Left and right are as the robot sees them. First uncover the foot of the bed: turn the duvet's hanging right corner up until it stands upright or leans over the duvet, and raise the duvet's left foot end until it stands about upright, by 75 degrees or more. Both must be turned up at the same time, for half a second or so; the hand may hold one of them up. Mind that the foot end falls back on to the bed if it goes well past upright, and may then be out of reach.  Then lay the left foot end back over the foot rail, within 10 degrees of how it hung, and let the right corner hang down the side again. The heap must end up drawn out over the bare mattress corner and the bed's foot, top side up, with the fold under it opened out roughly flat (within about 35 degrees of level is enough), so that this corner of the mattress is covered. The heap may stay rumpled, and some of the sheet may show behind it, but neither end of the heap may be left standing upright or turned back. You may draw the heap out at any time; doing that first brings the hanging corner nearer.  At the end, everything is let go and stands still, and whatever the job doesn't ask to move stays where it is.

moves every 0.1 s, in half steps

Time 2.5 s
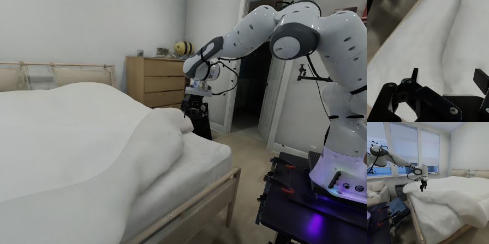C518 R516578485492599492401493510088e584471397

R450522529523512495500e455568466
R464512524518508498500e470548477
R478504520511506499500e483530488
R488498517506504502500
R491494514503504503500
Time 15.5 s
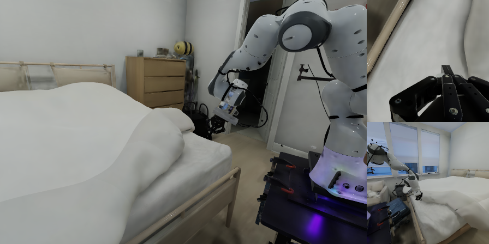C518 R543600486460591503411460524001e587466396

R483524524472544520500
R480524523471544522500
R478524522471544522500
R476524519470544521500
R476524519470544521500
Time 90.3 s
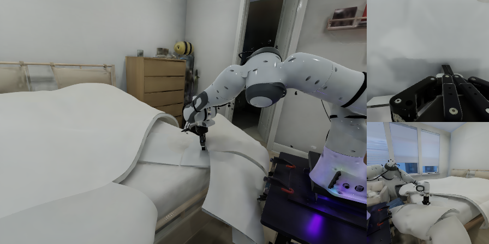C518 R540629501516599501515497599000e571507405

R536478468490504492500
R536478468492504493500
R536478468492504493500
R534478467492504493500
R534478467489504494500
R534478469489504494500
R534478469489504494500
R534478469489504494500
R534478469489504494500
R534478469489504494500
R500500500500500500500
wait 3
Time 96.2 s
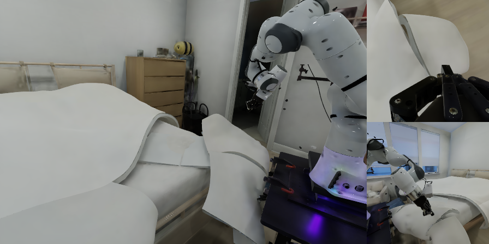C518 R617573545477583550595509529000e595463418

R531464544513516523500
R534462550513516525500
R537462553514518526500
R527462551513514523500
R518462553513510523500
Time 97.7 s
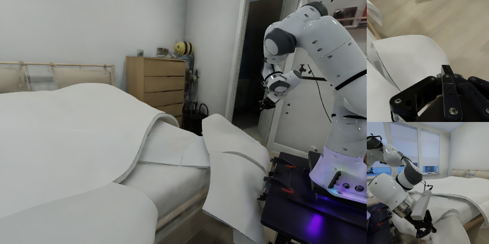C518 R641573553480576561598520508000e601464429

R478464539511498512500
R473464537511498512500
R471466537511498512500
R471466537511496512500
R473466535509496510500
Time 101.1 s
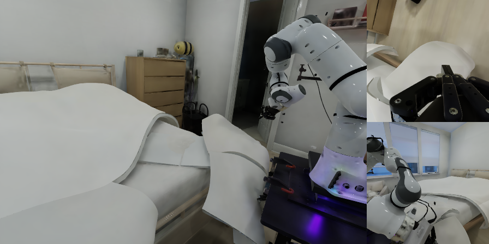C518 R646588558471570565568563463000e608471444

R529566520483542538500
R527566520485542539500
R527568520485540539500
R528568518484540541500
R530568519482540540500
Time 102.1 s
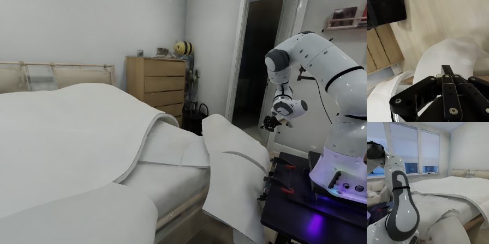C518 R654608561469567568509573432000e618481457

R525554515486530529500
R523536514489524520500
R520530511490522516500
R516532508489520513500e553502518
R513536505489518513500e559502520
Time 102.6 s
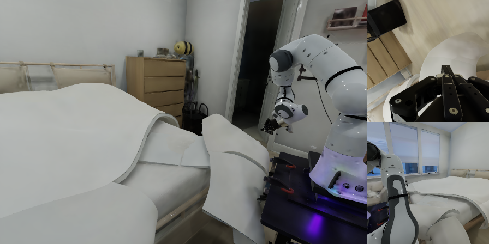C518 R656613563469566569493570429000e626482461

R518534504489518513500
R521526505491518514500
R520522503489518513500e561496514
R515518501490514509500e550496509
R509512499492510506500
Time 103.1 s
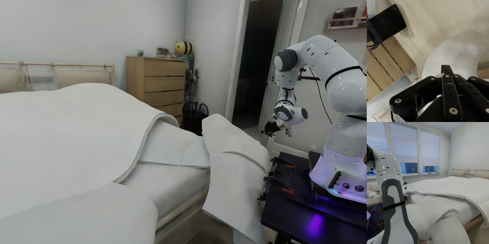C518 R658618564469565570482568429000e634483464

R509506499492506504500
R506504496493504502500
R504506493492504499500
R505508491492504499500
R506506494494504500500
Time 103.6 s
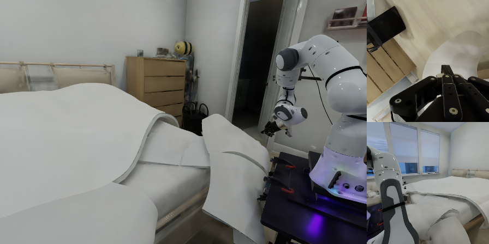C518 R658618564470566569481567428000e635483464

R505502497
R504502499
hold
hold
hold
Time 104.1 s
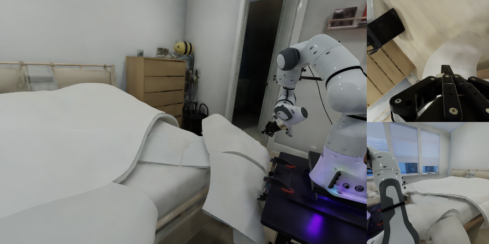C518 R659618563470567568480566427000e637483464

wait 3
R493530496499500504500
R486560491495502509500
R484572490495502509500
R482590490496502511500e538556530
R483598494497502514500e549564531
R490588499498504512500
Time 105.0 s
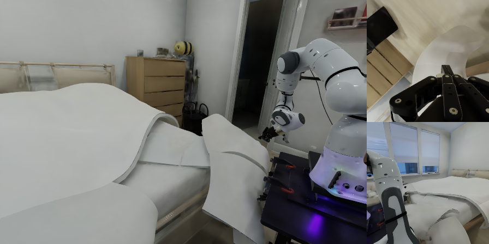C518 R654630560466568566474560424000e640488467

R496592501499504508500
R490596499499502508500e542574527
R485588499499502508500e543570523
R477592499499502508500
R473594499499502508500
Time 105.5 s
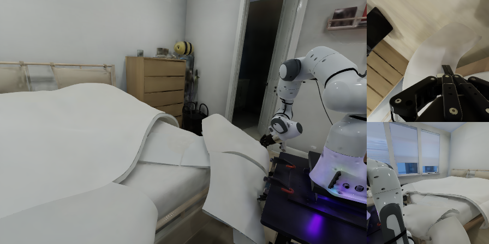C518 R650644558463567564467556424000e647498471

R477580499498502506500
R458576500499504508500e530564512
R444570502501506511500e530562510
R450558504501506509500
R448556503501508509500
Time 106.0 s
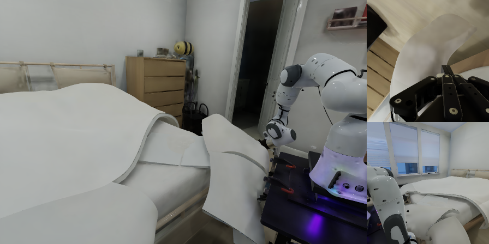C518 R640653558458565564462551423000e651507473

R441560499501508509500
R444558498502508507500e515558505
R423558501503506510500e514564503
R416556512502506511500
R440548515504506508500
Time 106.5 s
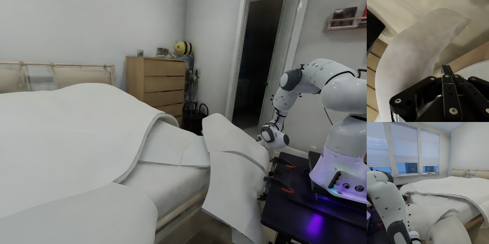C518 R630660558457563565454547424000e652514473

R431542536509502505500
R418542548513500505500e486584497
R421538547514498503500e486580497
R418532561518498502500
R424524574521500501500
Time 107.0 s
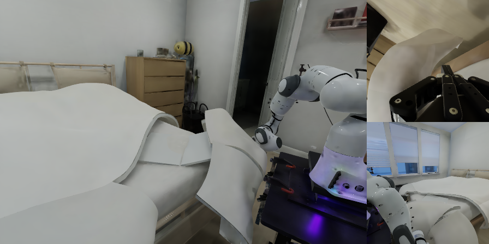C518 R620663566456558568452549427000e651523473

R438522565519500500500
R453508571517502499500
R464496576516502501500
R471496560515502501500e489554490
R486478565514504503500e498540493
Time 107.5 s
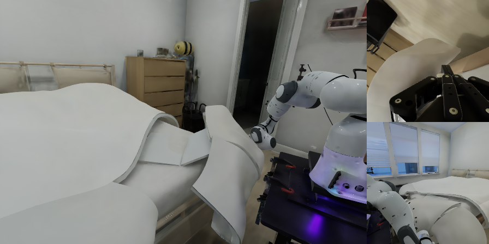C518 R617661578457552574449554433000e650530472

R501462570513506505500
R517446582515506505500
R524434586516506508500
R518426584518504510500
R511420580520502511500
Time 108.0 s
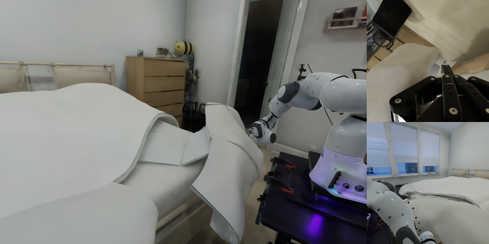C518 R623649593459544580444557440000e652532472

R502414575521500512500
R498402575523498512500e517500499
R493390578525496513500e517496499
R494382580527496513500
R493378576529498514500
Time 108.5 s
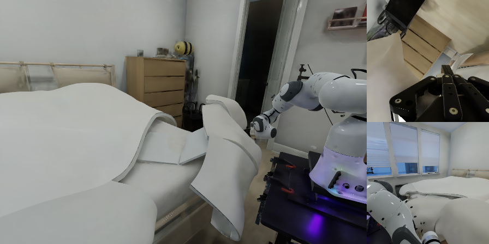C518 R625633605458533584441560447000e655530472

R486376571531498515500
R478374564530496517500
R476376559530496517500
R471386547526496515500
R471394543525496515500
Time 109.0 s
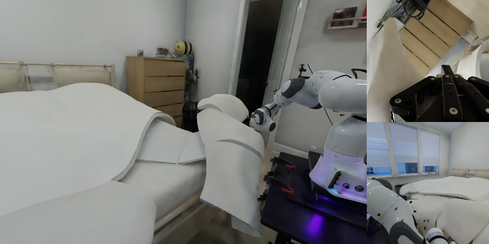C518 R624609619456514589436564458000e656527472

R475434523518496510500e504502499
R480468508512496508500e504506499
R484494497507496504500
R485510493506496502500
R482512490504496501500
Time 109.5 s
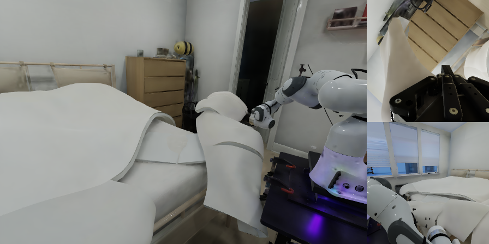C518 R624601622456508590433563461000e657527473

R480514491504494501500
R480514489504496501500
R484514490
R487512494
R491506495
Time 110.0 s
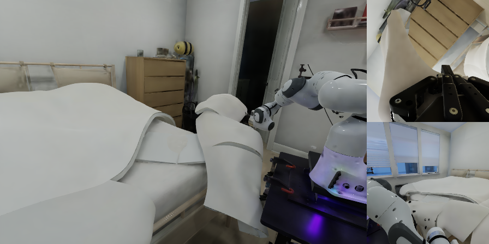C518 R622603621455506589432563461000e657528472

R492500497
R494496500
R496496501
R496496501
R497496501
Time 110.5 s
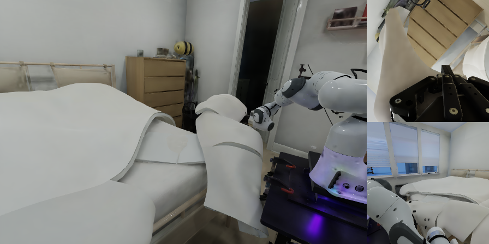C518 R621603621454506589433564461000e656528472

R501494503
R504494501
R506494502
R506496502
R506496502
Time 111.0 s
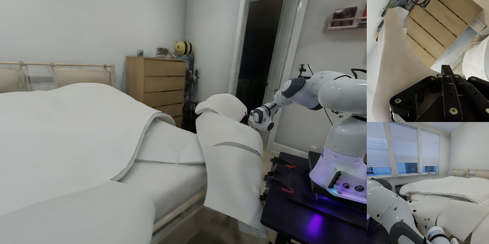C518 R621603621454506589434564461000e656528472

R506498502
R506498500
R506500500
R504502499
hold
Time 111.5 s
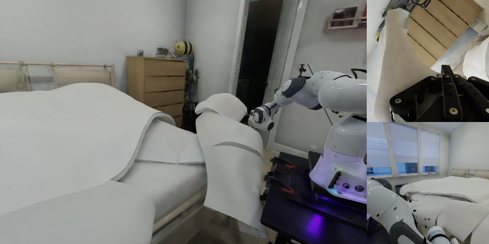C518 R621602621455506589433564461000e656528472

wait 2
R494470506506498500500
R485436514515498501500
R478406522523498501500
R473390525528498503500
R469386523528498503500
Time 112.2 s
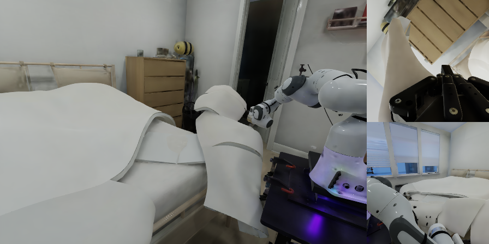C518 R619590625454497589433567468000e656525473

R466388518528498503500
R465392511528498499500
R457394502527498496500
R449394495526498492500
R443392489524498491500
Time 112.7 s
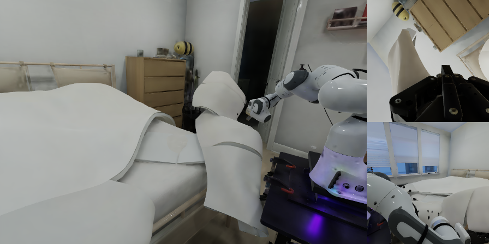C518 R615570627453483587436574480000e656518473

R439392481523498489500
R438392477523498489500
R436398465523498482500
R433408454524498474500
R433418443522500467500
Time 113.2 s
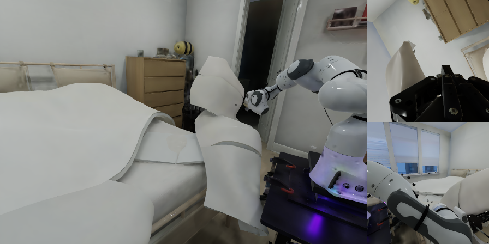C518 R606549625451475584445583492000e657504472

R431420434522502465500
R429418429523502463500
R426418426521500463500
R442444440515498474500
R459468459508498484500
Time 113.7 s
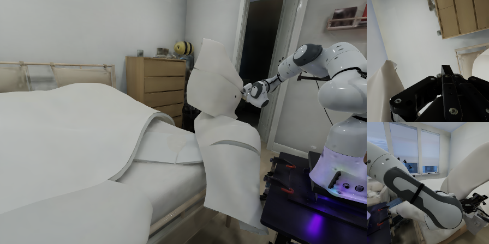C518 R597536616447476582464593504000e658489468

R479484476504498493500
R489492488
R491494495
R492494497
R492494499
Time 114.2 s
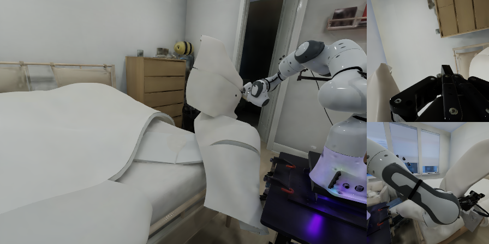C518 R596535614446477581466594505000e658485467

R492496499
R494498500
R494498500
R493500502
R495500503
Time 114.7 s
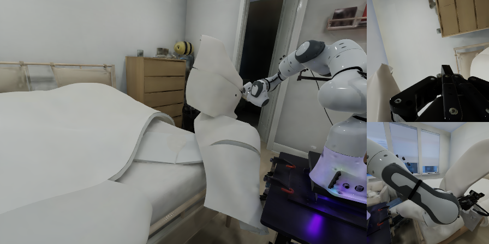C518 R595534613446476581466594505000e658485466

R495502503
R497502503
R497502501
R497502501
R497502501
R497504501
R497504501
R497504501
R487494483505500491500
R475484462509500480500
R464476444512500472500
R457472426512500466500
R457472416510500463500
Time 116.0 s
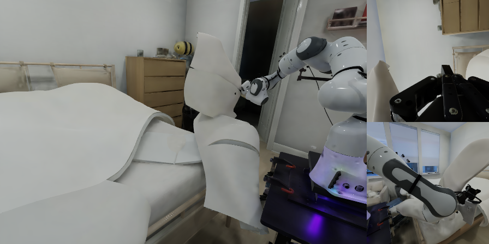C518 R590529609444475579476596513000e657481464

R461474409511500461500
R466476408508500463500
R468474409508502465500
R471470412507500468500
R472466414505500472500
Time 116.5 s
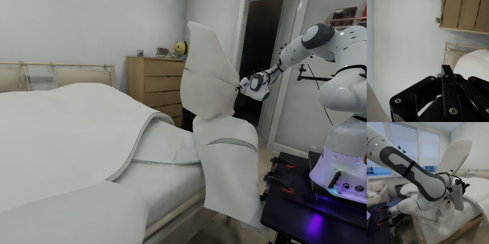C518 R581524596438480576495597522000e655469457

R475460420506500477500
R478452423506500477500
R481444426505500479500e471422425
R482440428505500479500
R492456442501500484500
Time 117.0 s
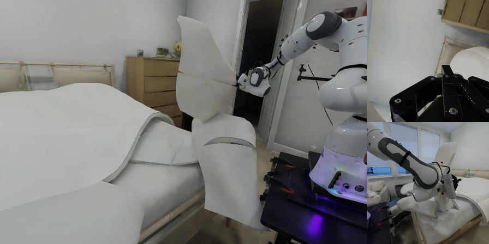C518 R573517585434482573505596528000e652460450

R506472458498502487500
R518488472497504490500
R523498482496506494500
R519504487495506496500
R518504489495504496500
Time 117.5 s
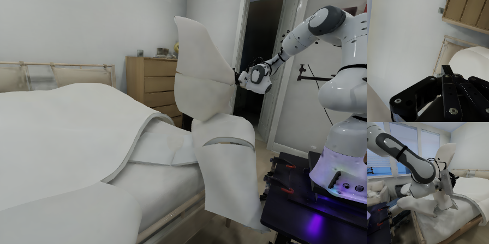C518 R573514582434483573508595529000e651456446

R514502490496504494500
R511500493495502496500
R506498496
hold
hold
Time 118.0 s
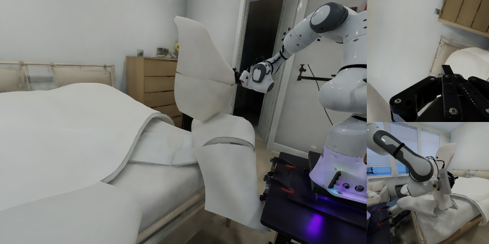C518 R574514580434486574511595528000e650454443

hold
R499500504
R499500504
R499500504
R499500504
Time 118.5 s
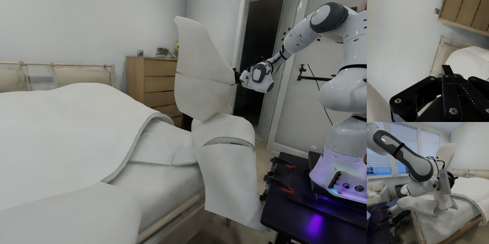C518 R574514580434486574510596527000e650454443

R499500504
R499500504
R499500504
R490496492504498495500
R484490480505496491500
R476486466509496486500
R469482454510494482500
R464482444511494480500
R465486442509492480500
